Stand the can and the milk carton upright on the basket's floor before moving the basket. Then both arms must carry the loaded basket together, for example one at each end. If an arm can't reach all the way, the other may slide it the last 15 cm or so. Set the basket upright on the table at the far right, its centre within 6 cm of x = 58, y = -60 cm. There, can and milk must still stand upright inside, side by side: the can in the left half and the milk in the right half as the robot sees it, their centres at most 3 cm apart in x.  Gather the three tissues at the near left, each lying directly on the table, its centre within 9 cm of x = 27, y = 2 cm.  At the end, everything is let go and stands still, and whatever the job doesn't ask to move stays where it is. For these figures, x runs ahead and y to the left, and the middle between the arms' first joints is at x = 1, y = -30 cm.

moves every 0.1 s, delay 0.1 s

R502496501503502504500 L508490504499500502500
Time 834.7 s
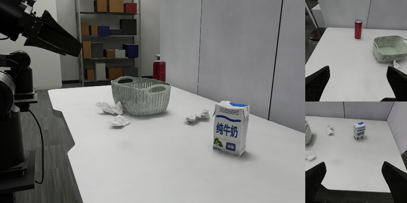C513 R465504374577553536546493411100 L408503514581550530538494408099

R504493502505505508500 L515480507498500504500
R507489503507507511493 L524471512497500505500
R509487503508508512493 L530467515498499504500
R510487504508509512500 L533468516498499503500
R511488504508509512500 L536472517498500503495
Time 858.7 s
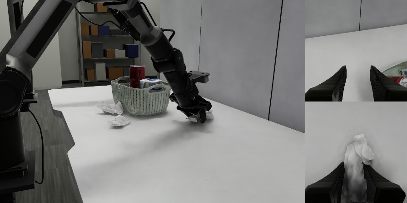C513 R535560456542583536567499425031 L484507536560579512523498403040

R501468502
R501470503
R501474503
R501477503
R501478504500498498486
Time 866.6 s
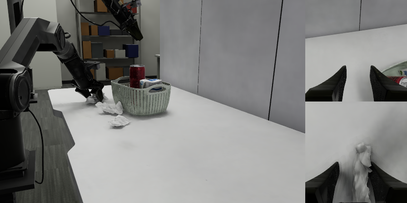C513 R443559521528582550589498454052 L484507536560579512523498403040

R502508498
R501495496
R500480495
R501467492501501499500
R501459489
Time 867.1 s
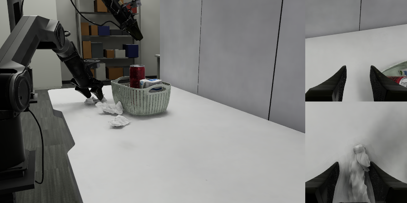C513 R443554520528582550589498454052 L484507536560579512523498403040

R502460486501501500500
R508466479501503500500
R513472473500504500500
R517475470500505500500
R522480469501506500500
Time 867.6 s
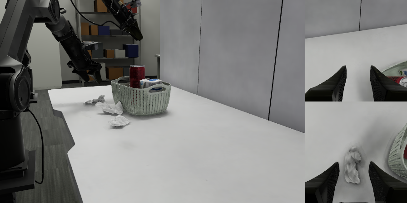C513 R444538511528582550588499452052 L484507536560579512523498403040

R527484467501507501500
R530487465501508501500
R523493476500505501500
R523494477501505500500
R526495475500506500500
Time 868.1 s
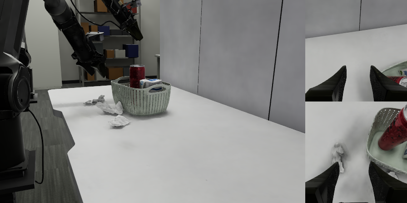C513 R452531500531582548584501445052 L485507536560579512523498403040

R531494469500507501500
R525495478500506501500
R526496478501506501495 L495505495499498500500
R529498475501506501495 L491511489499495500500
R533498471501507501500 L486516484498493500500
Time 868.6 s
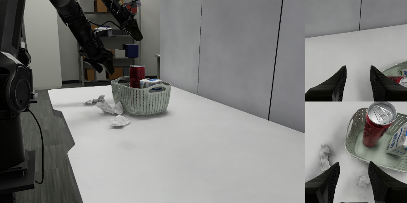C513 R462528489533582546579502439048 L484508535560579512525496403040

R527499479500505500500 L490510487499495500500
R529500480500505500500 L487511483499494499500
R532501479501506500500 L483515478499492498500
R537501475501507501500 L478522472498489498500
R529502481500505501500 L484516480499492498500
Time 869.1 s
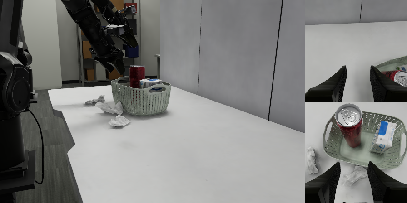C513 R474527480536582544573504432047 L477516527557580517535494407040

R530503483500505500493 L484515480499492498500
R532506482500505501493 L483516477499492498500
R537507480501506501500 L479521472498490498500
R530506483500505501500 L484516480499492499500
R529506485500504501500 L484515481499492498500
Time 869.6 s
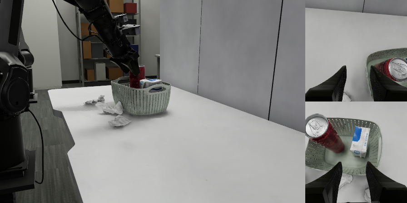C513 R487527473539582542567505426041 L470524517555581523548492412040

R528506487500504501500 L484515481499493499500
R527507487501504501500 L481517481498492499500
R526507487501504501500 L482515484499493500500
R517507491 L487509491500495500500
R514506493 L489507493501496500500
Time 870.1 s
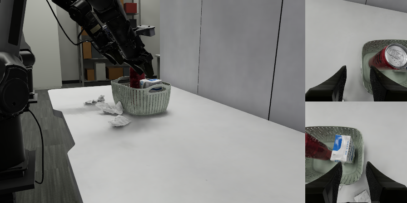C513 R497527469541582541563507423041 L465529510554580525555489417040

R512507493499502501500 L489507494501497500500
R512507493 L489508494501497501500
R512507493 L489508495501497501500
R511507494500502501500 L490507496
R511507495 L490508496501498501500
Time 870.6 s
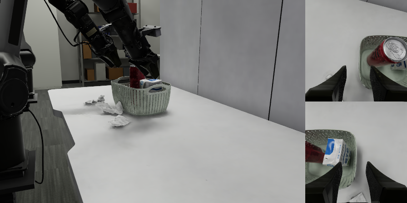C513 R500528467541582540562507422041 L463531506554580526558487420040

R511507495 L490508496501498501500
R509508496 L491507497
R506508497 L492506499
R504508497 L493505501
R503508498 L494504502
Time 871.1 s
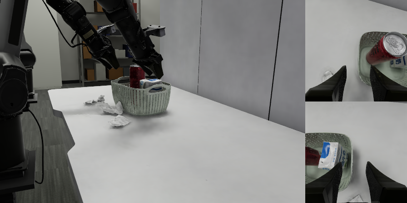C513 R503527466541582541561508422041 L462532505554580527560486421040

R503508498 L495503502502500502500
R503508498 L495503502502500502500
R503508498 L495503502
R503508498 L495503502
R502508498 L495503502
R500506498 L495503502
R500504499 L495503502
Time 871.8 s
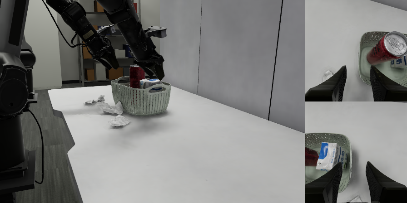C513 R504529466541582540561508421041 L462532505554580527560486421040

R500503499 L495503502
R499503499 L496503501
R500503499 L497502501
R500502499
R500503499
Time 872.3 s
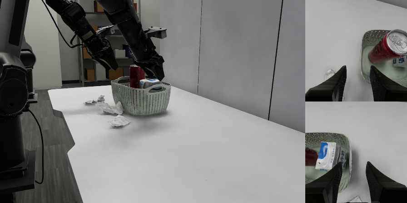C513 R504529466541582540561508421041 L461533505553580528560488421040

R500503499
R499502499
R499503499
R499503499
R500503499
R500502499
R500502499
R500503499
R499503499
R500502499
R503513507499502500500 L510510502
R506524515499503500500 L520520504500501500500
R511531520500503500500 L526529507
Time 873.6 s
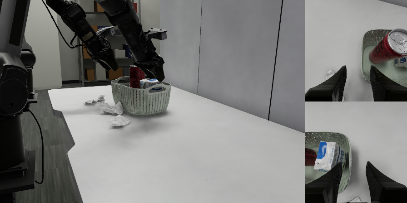C513 R505533467541583539560507420041 L462536506552580529560491421040

R514531521 L530532508
R513524519 L527525507498501498500
R512517515 L523519506498501498500
R508508509501501499460 L516509503498501498460
R506501505501501499460 L511503501499500498460
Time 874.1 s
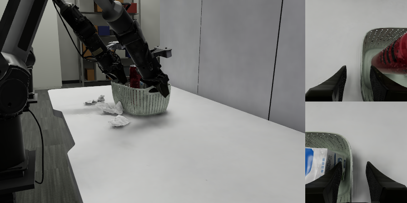C513 R509544473541583538559507420026 L469547509551581528559491420025

R503498503501501499474 L508499499499500498476
R504497500500501499494 L505499501
R505496499 L504499503
R505497498 L504499503
R504497498 L504499503
R504491498 L503493503
R504486498 L503487503
R504477498 L503479502
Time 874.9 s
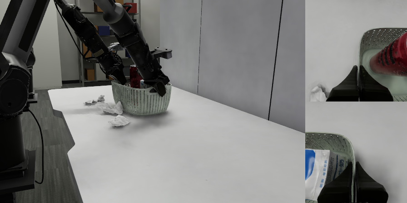C513 R508544474541583539560508420004 L470547508552581527558489419003

R504468498 L503470502
R505462499 L504465503
R506460499502502498497 L504463503500498497498
R505469498502502498497 L504472503501499497498
R504477498502502498497 L504480503
